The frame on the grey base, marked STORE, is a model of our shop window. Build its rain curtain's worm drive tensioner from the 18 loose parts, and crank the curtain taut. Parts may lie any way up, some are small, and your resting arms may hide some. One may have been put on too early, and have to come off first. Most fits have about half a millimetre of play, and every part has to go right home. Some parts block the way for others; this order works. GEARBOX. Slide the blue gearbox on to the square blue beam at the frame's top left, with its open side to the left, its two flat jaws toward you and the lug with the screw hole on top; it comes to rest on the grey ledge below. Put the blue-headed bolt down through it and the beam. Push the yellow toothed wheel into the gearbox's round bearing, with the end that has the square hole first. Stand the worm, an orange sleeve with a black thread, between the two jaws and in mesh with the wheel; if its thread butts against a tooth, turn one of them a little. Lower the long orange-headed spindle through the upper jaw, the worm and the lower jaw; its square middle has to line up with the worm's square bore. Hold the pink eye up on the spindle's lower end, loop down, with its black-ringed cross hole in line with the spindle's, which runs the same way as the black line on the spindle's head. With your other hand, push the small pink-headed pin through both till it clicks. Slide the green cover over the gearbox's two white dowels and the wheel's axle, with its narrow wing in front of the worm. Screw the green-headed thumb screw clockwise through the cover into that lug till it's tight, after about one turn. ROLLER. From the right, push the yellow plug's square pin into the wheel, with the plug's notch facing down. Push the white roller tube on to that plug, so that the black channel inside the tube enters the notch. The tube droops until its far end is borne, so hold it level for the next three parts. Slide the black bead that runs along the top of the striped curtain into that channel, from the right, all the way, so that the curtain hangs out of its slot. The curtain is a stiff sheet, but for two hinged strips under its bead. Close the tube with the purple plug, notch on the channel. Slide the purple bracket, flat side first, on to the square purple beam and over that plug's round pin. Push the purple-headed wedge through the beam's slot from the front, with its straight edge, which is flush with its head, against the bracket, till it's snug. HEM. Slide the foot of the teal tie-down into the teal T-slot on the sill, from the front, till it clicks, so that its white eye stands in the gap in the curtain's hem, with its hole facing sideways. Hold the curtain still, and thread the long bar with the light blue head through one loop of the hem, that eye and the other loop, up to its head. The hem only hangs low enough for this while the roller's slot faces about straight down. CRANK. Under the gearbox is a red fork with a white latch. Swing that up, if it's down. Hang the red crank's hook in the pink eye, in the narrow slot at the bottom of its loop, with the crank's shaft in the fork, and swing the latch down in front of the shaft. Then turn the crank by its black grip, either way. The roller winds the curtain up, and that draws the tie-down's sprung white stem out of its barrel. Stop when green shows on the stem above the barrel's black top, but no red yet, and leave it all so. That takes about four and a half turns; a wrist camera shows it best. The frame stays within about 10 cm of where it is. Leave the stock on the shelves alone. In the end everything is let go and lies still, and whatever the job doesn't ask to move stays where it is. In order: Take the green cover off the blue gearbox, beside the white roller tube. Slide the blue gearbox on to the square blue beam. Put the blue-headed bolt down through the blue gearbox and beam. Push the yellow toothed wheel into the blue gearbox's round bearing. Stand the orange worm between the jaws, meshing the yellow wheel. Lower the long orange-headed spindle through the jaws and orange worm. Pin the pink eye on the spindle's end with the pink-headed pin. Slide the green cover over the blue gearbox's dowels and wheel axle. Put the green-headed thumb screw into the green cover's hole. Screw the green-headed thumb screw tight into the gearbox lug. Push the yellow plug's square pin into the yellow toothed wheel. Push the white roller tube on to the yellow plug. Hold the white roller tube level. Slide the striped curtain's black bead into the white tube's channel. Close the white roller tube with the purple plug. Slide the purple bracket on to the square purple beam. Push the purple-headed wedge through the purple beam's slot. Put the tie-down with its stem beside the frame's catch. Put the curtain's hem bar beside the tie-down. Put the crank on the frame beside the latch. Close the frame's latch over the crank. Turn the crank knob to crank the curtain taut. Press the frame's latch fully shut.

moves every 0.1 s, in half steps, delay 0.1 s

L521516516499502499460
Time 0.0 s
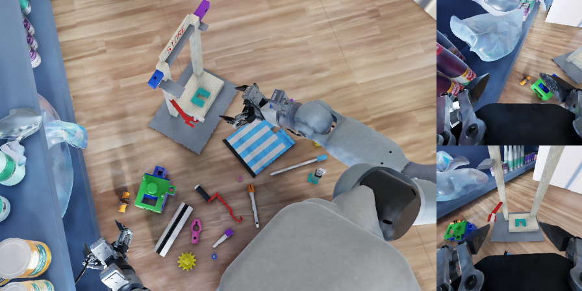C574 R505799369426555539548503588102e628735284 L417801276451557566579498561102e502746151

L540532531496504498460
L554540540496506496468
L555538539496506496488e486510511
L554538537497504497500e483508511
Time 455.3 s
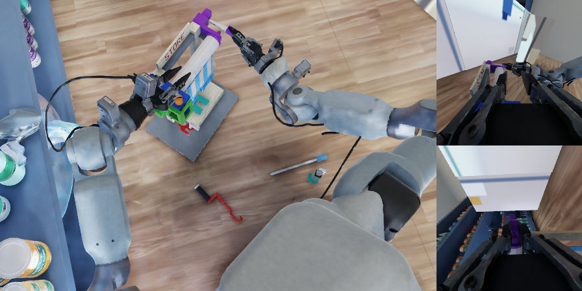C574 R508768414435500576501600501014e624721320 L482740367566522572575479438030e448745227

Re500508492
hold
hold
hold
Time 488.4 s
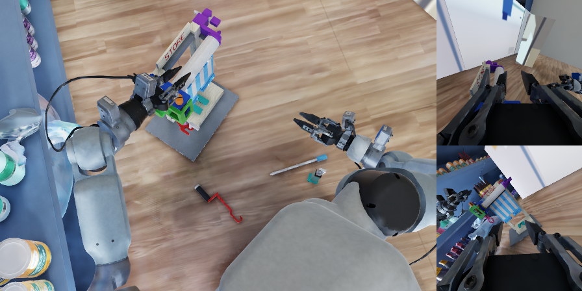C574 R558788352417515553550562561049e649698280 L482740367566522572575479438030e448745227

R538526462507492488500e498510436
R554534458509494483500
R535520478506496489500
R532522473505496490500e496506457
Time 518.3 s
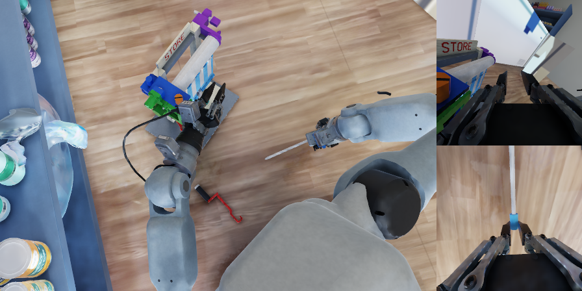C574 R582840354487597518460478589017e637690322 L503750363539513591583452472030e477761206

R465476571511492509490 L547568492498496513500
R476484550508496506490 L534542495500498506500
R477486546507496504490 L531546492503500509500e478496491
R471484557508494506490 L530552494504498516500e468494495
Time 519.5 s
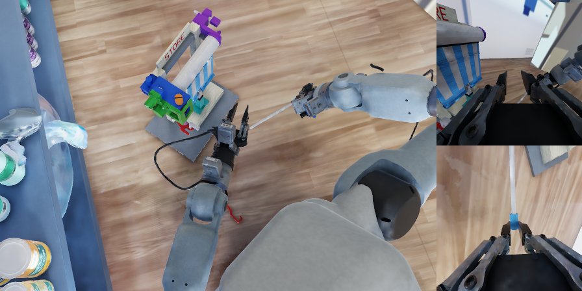C574 R566832384473591530453460579017e634695325 L519779359532517593594482471030e469759202

R464482570508494506490 L534574487505504523500e493498510
R479486550506496503490 L526548489504504513500e488496511
R477490546504496504490 L523548489502504514500
R471490554506494503490 L522554488505502520500
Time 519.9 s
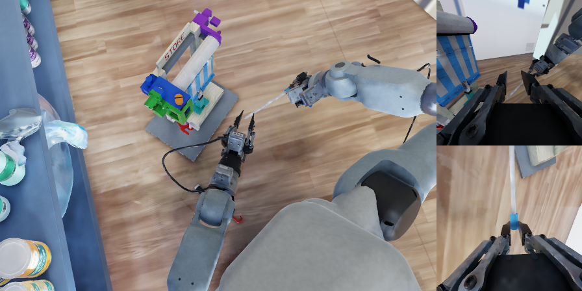C574 R561829394469589532451456575017e632700325 L524789357532517593595495469030e469759204

R462484571508494506490 L532570484504504521500
R474486549505498506490 L524548488501504513500
R479488547506498503490 L510522493
R471490554506494503490 Le487496509
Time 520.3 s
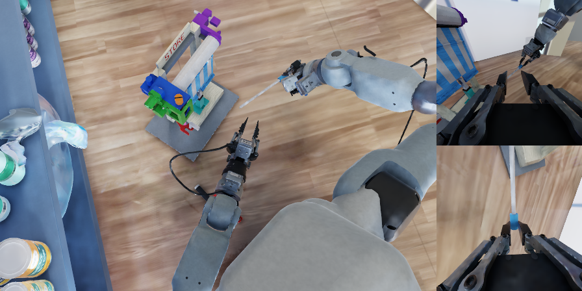C574 R555827404465587534449452571017e629706326 L527799355532519593594504467030e469759205

R461484570508494506490 Le484494509
R477488549506498503490
R477490546504496504490
R469490554507492504490
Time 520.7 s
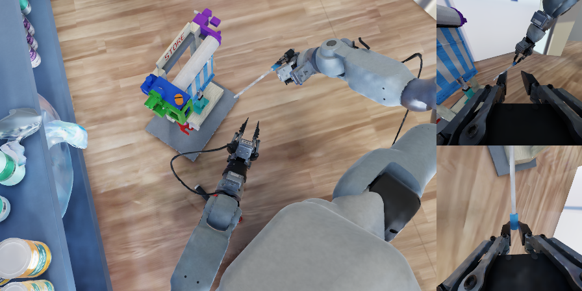C574 R549825413461585536447448567017e625711328 L528798355532519593594504467030e468759206

R464484570508494506490
R477488546504498504490
R479488547506496503490 Le484494509
R469490554506492503490 Le483494511
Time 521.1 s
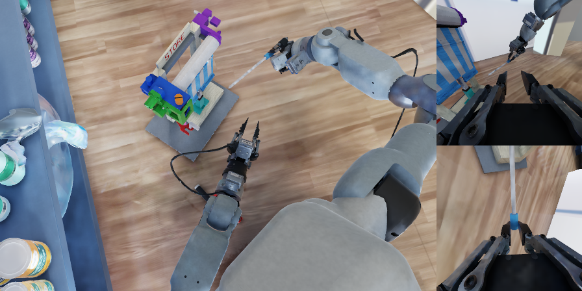C574 R544823423457582538446443562017e618717330 L528798355531519593594504467030e467758206

R458484567508492506490
R477486549506498503490
R477488546506496503490
R470490547507492504490
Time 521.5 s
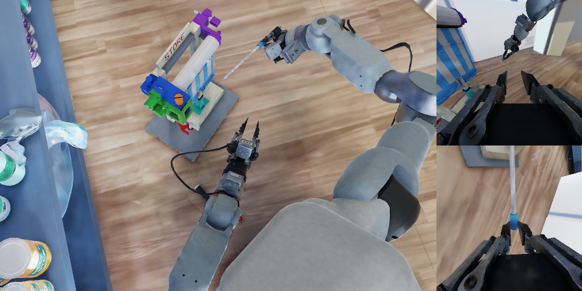C574 R538821433453580538444440557017e611721334 L528798355532519593594505467030e466758207

R464488550508492506490
R475490543507494504490
R484492529 Le486494511
R485492519506496503490 Le486494511
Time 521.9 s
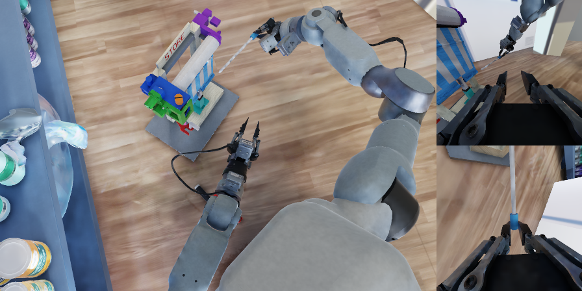C574 R532820440449576540444435551017e604723337 L528798355531519593594504467030e465758207

R481494515507492504490
R480496511506492503490
R486496511506494503490
R487494509506494503490
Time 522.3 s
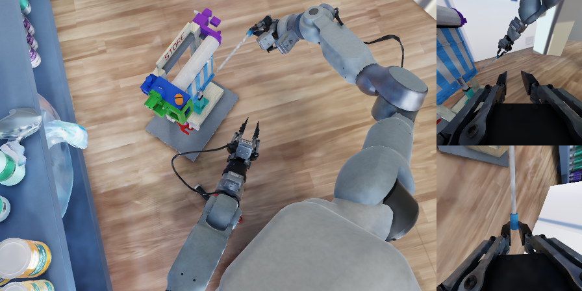C574 R528819442445573540442432545017e601724338 L528798355532519593594505467030e464757208

R488498508504494502490
R486496508504494502490
R487494509504494504490 Le487494509
R493496507 Le488494508
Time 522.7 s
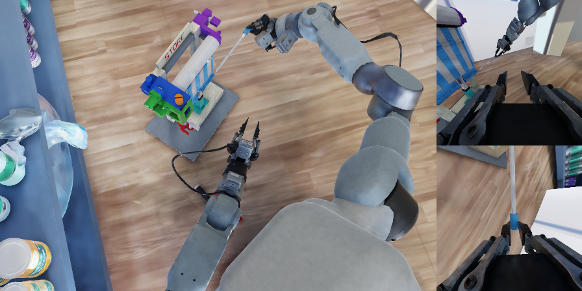C574 R525818443442571539442430540017e599725339 L528799355531519593594504467030e463757208

R500498506
hold
hold
hold
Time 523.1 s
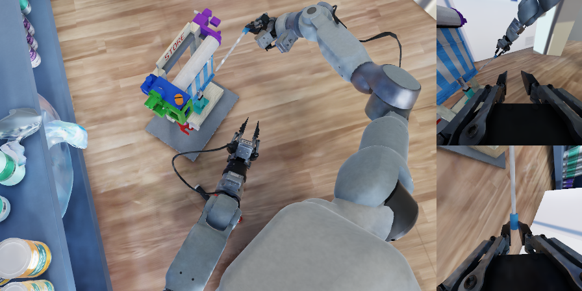C574 R525818444441571539442429540017e598725339 L528798355532519593594505467030e462757209

hold
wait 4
R497500497500502497490
R493502493
R490500490499500496490
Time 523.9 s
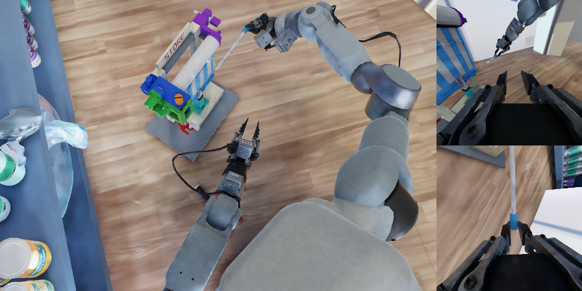C574 R524818443442571540441430540017e598725339 L528798355532519593594505467030e462757209

R495502491
R493498493
R496500490
R497500491
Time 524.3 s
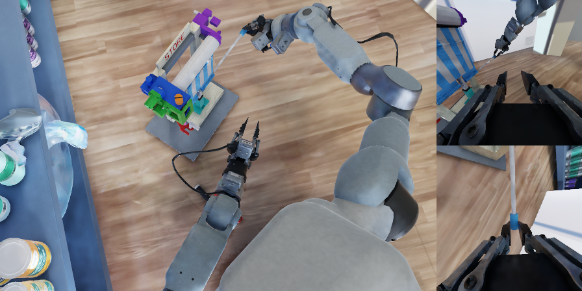C574 R523819442443572539440431541017e599725338 L528798355532519593594505467030e462757209

R497500491
R497498491
R497500491
R497500491
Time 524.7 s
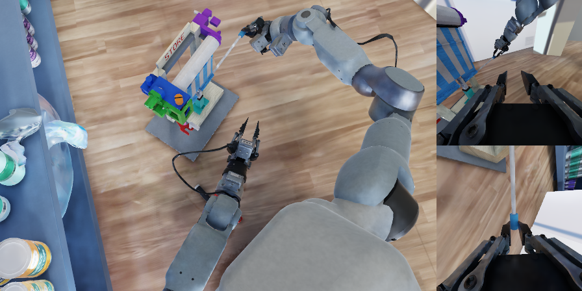C574 R522818440443572540440431541017e601725338 L528798355532519593594505467030e462757209

R496500490
R498502489
R496502490
R495504489
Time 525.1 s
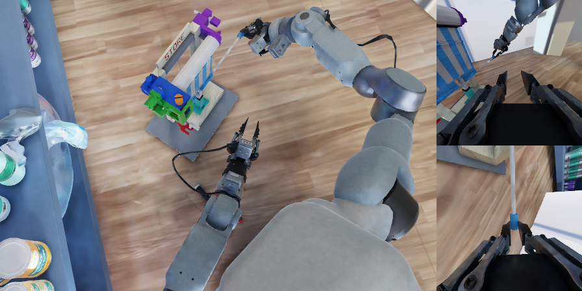C574 R521818439443572540440431541017e601725337 L528798355532519593594505467030e462757209

R495502489
R495502489e508492500
R496500490
R495498491
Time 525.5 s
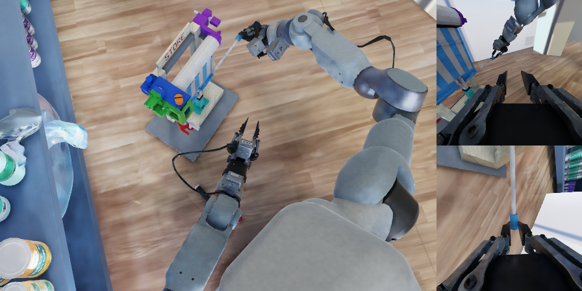C574 R519818437443572540440431541017e602724337 L528798355532519593594505467030e462757209

R492498488
R493500487
R493500490
R497500494
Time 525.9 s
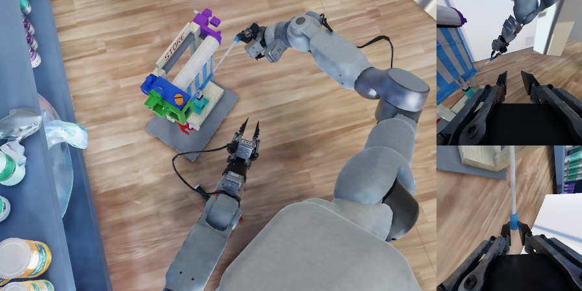C574 R518818435443572540440431541017e603724337 L528798355532519593594505467030e462757209

hold
hold
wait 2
R500502494499502499490
R495502489
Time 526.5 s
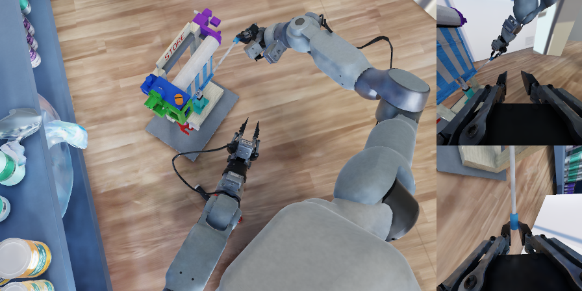C574 R518818434444573540440431541017e604724336 L528798355532519593594505467030e462757209

R489500486
R489498486501498499490
R492496488
R493498484
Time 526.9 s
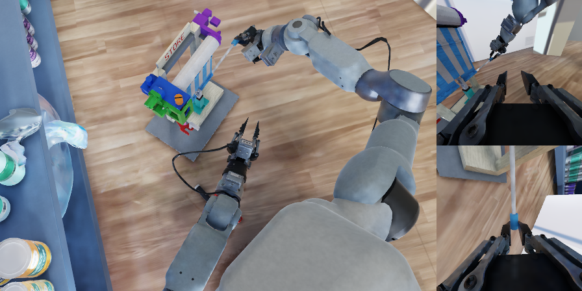C574 R516818432444573540440432541017e605724336 L528798355532519593594505467030e462757209

R493500484500502500490
R493502484
R493502487
R488502487
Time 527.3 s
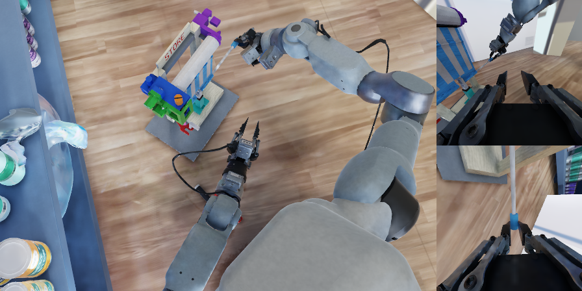C574 R516818430445573541440432542017e606724335 L528798355532519593594505467030e462757209

R483502485497498503490
R483502485
R481500482
R478498479499496501490
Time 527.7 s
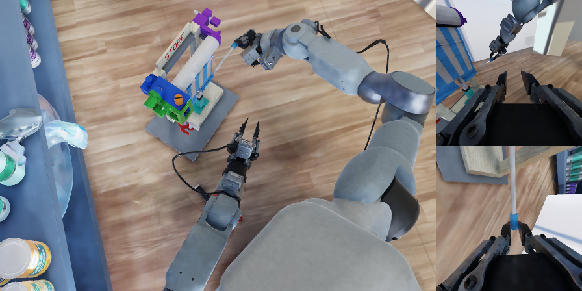C574 R516819430446573541440432542017e606724335 L528798355532519593594505467030e462757209

R478498479
R478498482
R478498482
R478498482
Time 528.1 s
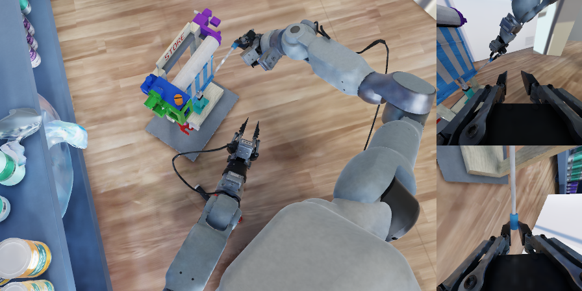C574 R516818429447574541440432542017e606724335 L528798355532519593594505467030e462756209

R478498482
R478498482
R476498484
R476498484
R476498484
R476498484
R476498484
R476498484
R476498484
R485500492500498503490
R491502503
R494504505
R496502504
R501500504
R496502498499502501490
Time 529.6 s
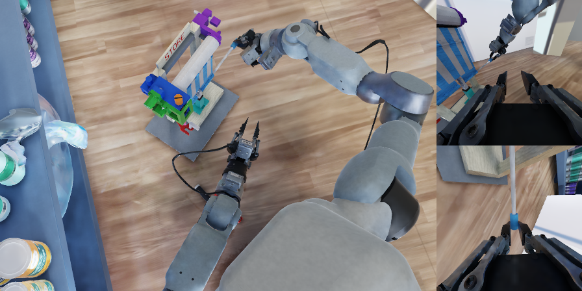C574 R515819430445573541440432542017e606724335 L528798355532519593594505467030e462756209

R493502493
R490500490
R488498490501496501490
R490498490503498500490
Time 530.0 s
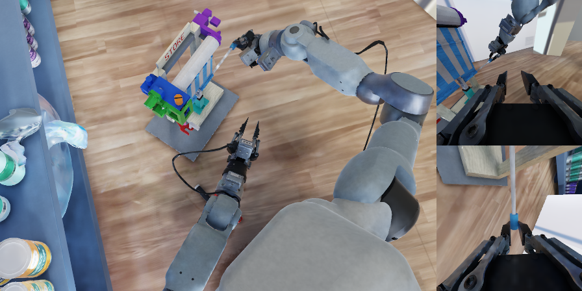C574 R514819429445573541441432542017e606724335 L528798355532519593594505467030e462756209

R495498489
R493500487
R495500491
R496500496
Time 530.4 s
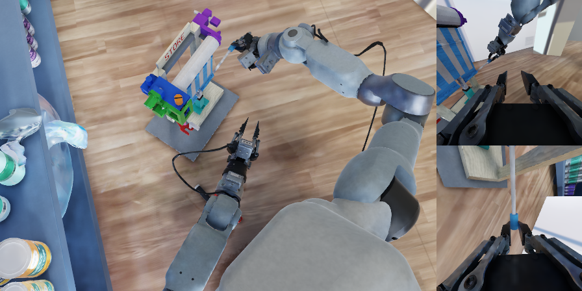C574 R513819427445573541440431542017e607724334 L528798355532519593594505467030e462756209

R497502497
hold
hold
R497502494497500500490
R493502490
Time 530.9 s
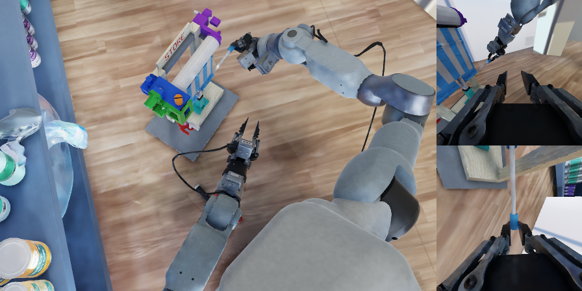C574 R513819427445573541440432542017e607724334 L528798355532519593594505467030e462756209

R490500490
R488498490
R491498487
R491498484503500500490
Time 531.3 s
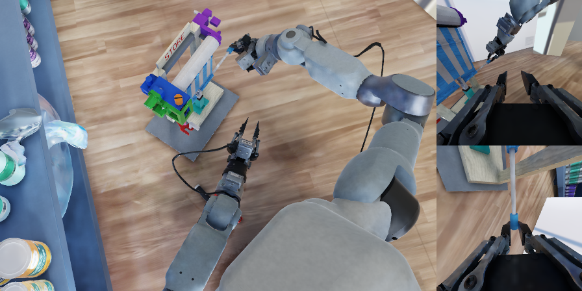C574 R511819425445573541440432542017e607725334 L528798355532519593594505467030e462756209

R492498486
R492500486499500501490
R493502490
R492502491
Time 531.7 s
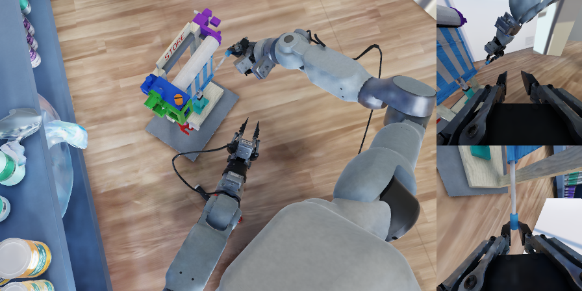C574 R510819423445573541441432543017e608725333 L528798355532519593594505467030e462756209

R488500490
R486498488500496500490
R491498487
R492500486500500500490
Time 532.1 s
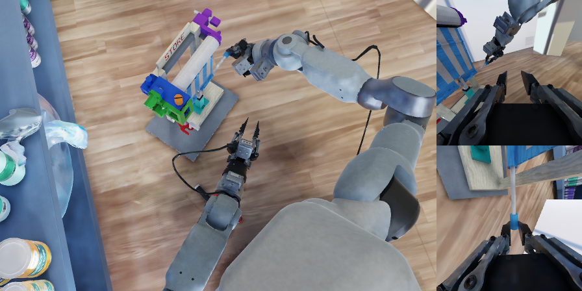C574 R508819421445573540440432542017e608725333 L528798355532519593594505467030e462756209

R495500491
R496500496
hold
hold
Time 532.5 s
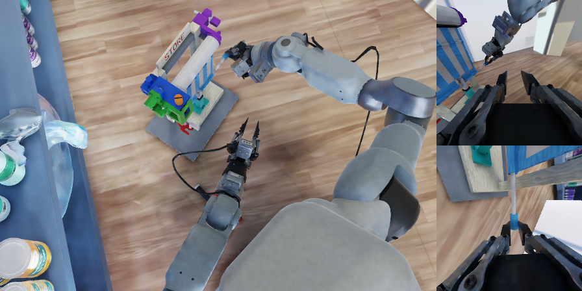C574 R508819420445573541440432542017e608725333 L528798355532519593594505467030e462756209

R495500494
R492500488
R488500484
R486498485
R488498484
